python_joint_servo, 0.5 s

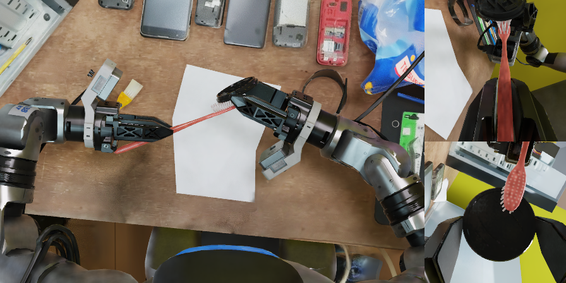R joints -18 -36 27 -2 -90 -29 -29, 254 -6 128, 42 91 1, -38 16 91, 61. L joints -30 59 -19 10 -65 68 -71, 204 98 126, -7 -99 -13, -32 -11 94, 11. Camera 168 3 878, 3 4 -100, 0 -100 -4
right.servo_j([-0.314, -0.620, 0.468, -0.037, -1.563, -0.503, -0.515])
right.gripper.move(0.061)
left.servo_j([-0.529, 1.038, -0.329, 0.177, -1.143, 1.181, -1.236])
left.gripper.move(0.011)

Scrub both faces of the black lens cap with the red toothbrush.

right.gripper.move(0.020)
left.servo_j([-0.534, 1.062, -0.353, 0.194, -1.112, 1.160, -1.290])
left.gripper.move(0.000)
